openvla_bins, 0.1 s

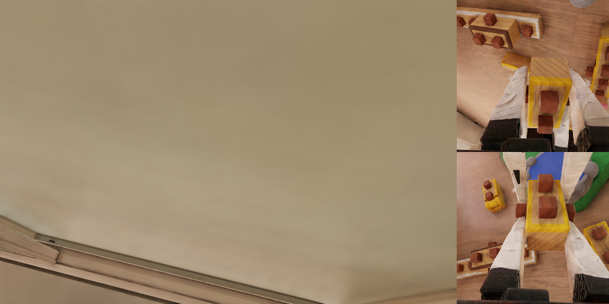R -91 63 910, 89 33 32, -30 94 -12, 31. L -49 76 908, -19 9 98, -30 94 -14, 31. Camera 952, 0 -46 -89

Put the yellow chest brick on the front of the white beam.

127 128 129 126 127 129 0 128 127 128 129 128 129 0
